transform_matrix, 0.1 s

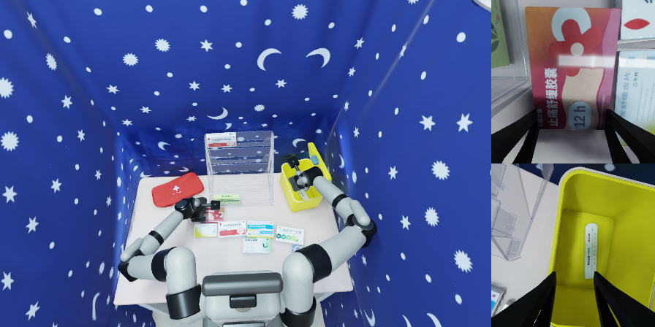R 514 -274 165, 41 5 -91, 37 -92 11, 41. L 437 173 21, 0 -21 -98, -100 2 0, 66. Camera -122 0 1321, 55 -3 -84, -5 -100 0
right matrix: 0.838 0.366 0.406 0.514 0.379 -0.924 0.051 -0.274 0.394 0.111 -0.913 0.165; gripper: 0.041
left matrix: -0.024 -1.000 -0.002 0.437 -0.978 0.024 -0.206 0.173 0.206 -0.003 -0.979 0.021; gripper: 0.066

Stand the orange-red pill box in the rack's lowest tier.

right matrix: 0.819 0.441 0.368 0.509 0.448 -0.891 0.070 -0.256 0.359 0.108 -0.927 0.171; gripper: 0.043
left matrix: -0.026 -1.000 0.005 0.434 -0.978 0.025 -0.207 0.175 0.207 -0.011 -0.978 0.039; gripper: 0.061
